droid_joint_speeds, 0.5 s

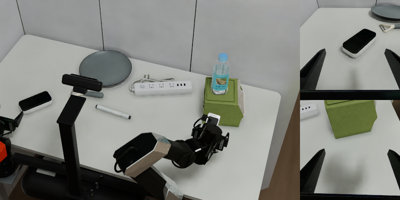R joints -42 59 -18 -19 39 -12, 240 -408 133, 93 -4 -37, -5 -100 -3, 94. L joints 0 0 -2 3 1 -1, 117 336 95, 99 4 -11, 4 -100 0, 94. Camera -853 -555 1437, 65 23 -73, 33 -94 0

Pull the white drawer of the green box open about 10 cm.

[-0.21, 0.65, -0.52, 0.14, 0.29, -0.21, 0.00, 0.00, 0.00, 0.00, 0.00, 0.00, 0.00, 0.00]
